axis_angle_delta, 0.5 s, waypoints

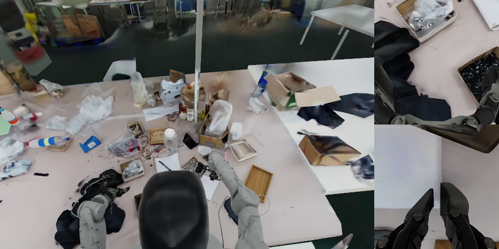R 534 -245 14, 1 0 -100, 87 -50 1, 8. L 453 350 190, 77 -20 -61, -27 -96 -2, 120. Camera -62 -44 1230, 68 -3 -73, -8 -100 -3

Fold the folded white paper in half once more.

right position: 1.1 -1.7 0.3; rotation: -0.37 -0.93 0.04 1.6; gripper: 0.0
